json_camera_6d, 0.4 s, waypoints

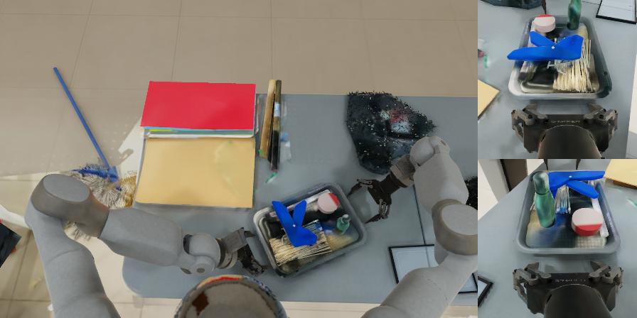R 377 165 1302, -55 60 58, -42 -80 43, 101. L 70 281 1238, 56 16 81, 39 81 -43, 101. Camera 1253, 0 -46 -89
{"right": {"position": [0.377, 0.165, 1.302], "rotation": [-0.722, 0.008, -0.692, -0.421, -0.799, 0.430], "gripper": 0.101}, "left": {"position": [0.070, 0.281, 1.238], "rotation": [0.727, -0.561, -0.396, 0.394, 0.813, -0.428], "gripper": 0.101}}

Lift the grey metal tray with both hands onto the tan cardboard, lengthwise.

{"right": {"position": [0.349, 0.177, 1.304], "rotation": [-0.699, -0.008, -0.715, -0.421, -0.803, 0.421], "gripper": 0.101}, "left": {"position": [0.090, 0.274, 1.252], "rotation": [0.709, -0.564, -0.424, 0.396, 0.816, -0.421], "gripper": 0.102}}
